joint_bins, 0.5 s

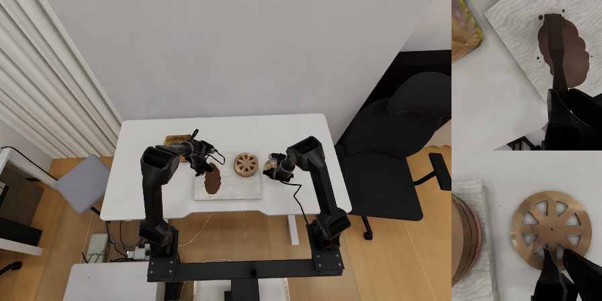R joints 28 134 -45 42 -24 -6, 332 -200 29, 42 -7 -90, -18 -98 -1, 22. L joints -24 116 -62 4 38 6, 316 175 127, -1 1 -100, -55 -84 0, 19. Camera -189 45 1166, 51 1 -86, -3 -100 -3

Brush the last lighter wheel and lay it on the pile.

128 138 122 128 126 134 55 128 128 128 128 128 128 0
